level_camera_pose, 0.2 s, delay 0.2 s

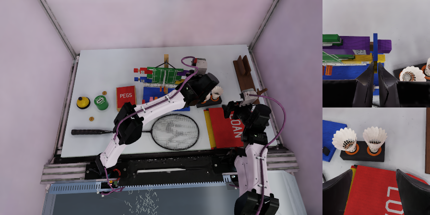R 320 827 454, -26 29 92, 97 5 25, 70. L 130 773 557, 0 40 92, 100 8 -3, 4. Camera 978, -1 88 47, 100 2 0
R580707363474529592597505525070 L532693389500540592600508497004

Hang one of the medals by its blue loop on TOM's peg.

R578699364471520594596501529070 L532691390497548588600507499000
